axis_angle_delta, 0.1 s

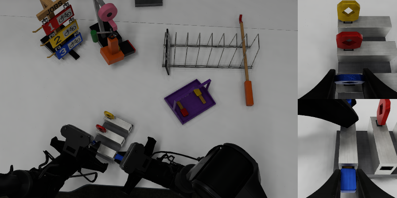R 211 41 40, 33 77 -55, 92 -39 0, 17. L 243 123 68, 65 -28 -71, -39 -92 0, 30. Camera 4 -54 954, 40 3 -92, 7 -100 0

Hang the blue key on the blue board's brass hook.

right gripper: 0.0
left position: 0.1 0.0 0.2; rotation: -0.06 -1.00 0.05 0.5; gripper: 0.0
